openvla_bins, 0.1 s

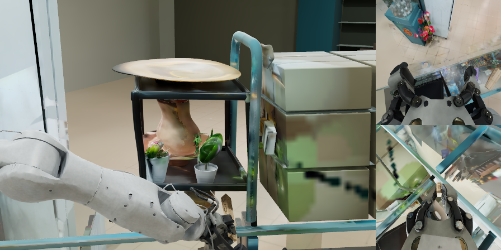R 109 275 1177, 59 32 74, -68 68 25, 12. L -1196 -163 1362, 19 33 92, 97 6 -22, 120. Camera 622, -1 -96 -27

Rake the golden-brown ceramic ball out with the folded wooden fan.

129 127 134 128 128 128 0 128 128 128 128 128 128 255
